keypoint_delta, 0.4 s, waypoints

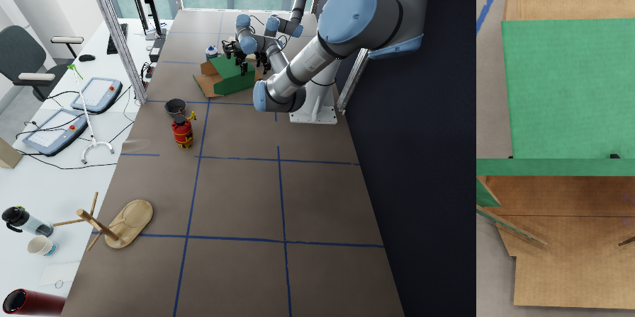R 163 989 1413, -13 99 -6, -45 -1 89, 87. L 20 889 1272, -3 99 13, -36 -13 92, 88. Camera 1008, 1 82 57, 100 -1 0

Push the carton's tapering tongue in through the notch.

R489518495516501501513503509 L502505497503502494500498502
